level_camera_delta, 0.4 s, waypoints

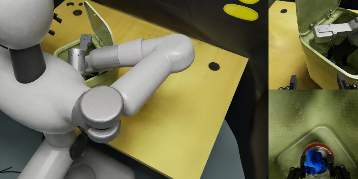R -196 906 726, 2 87 50, 100 -2 -1, 36. L -320 706 816, 85 50 -18, -21 0 -98, 69. Camera 1049, 0 82 58, 100 0 0

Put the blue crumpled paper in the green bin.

R504504498498501498518 L500500500500500500502
